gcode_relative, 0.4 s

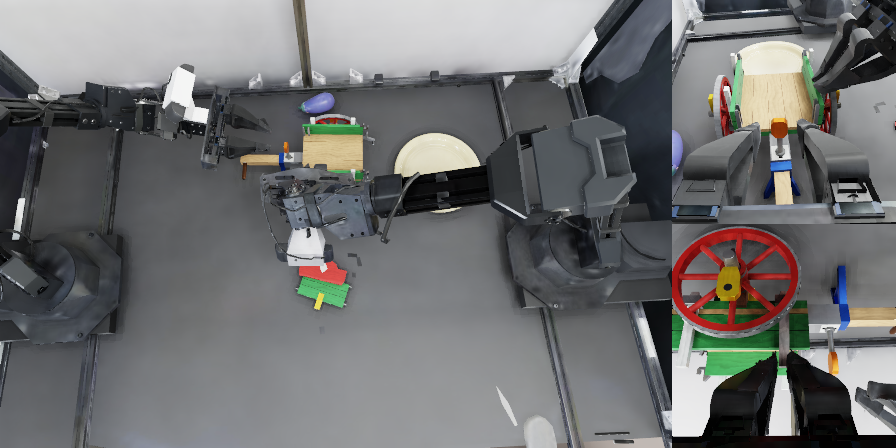R 161 -1 120, 61 -4 -79, 7 100 0, 7. L 226 79 138, -14 -97 -22, -99 14 0, 29. Camera -162 -30 810, 31 -1 -95, -6 -100 -1

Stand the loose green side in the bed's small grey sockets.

T1 G91 G1 X-1.1 Y0.4 Z0.7 A0.1 B-0.2 C0.1 S18.2
T2 G91 G1 X0.0 Y0.0 Z0.0 A0.0 B0.0 C0.0 S29.9
